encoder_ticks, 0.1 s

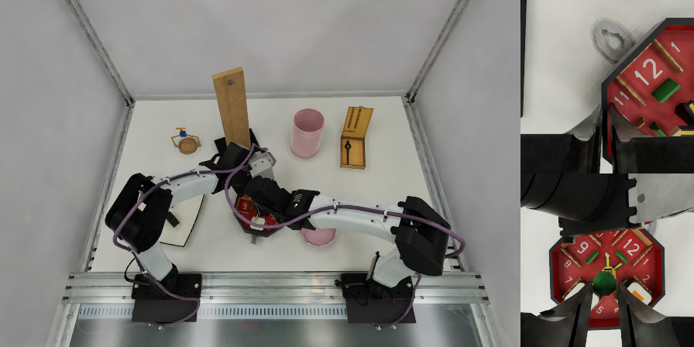R joints 64 89 60 -18 25 23, 225 24 140, 66 37 -65, 50 -87 1, 22. L joints -35 99 57 -13 10 20, 309 65 55, 33 -47 -82, -84 -54 -3, 5. Camera -160 2 970, 49 3 -87, 0 -100 -3
2774,3059,2731,1847,2336,2308,22,1650,3176,2691,1896,2167,2280,5

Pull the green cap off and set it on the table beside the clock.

2772,3063,2723,1847,2329,2306,0,1649,3180,2689,1895,2197,2277,0
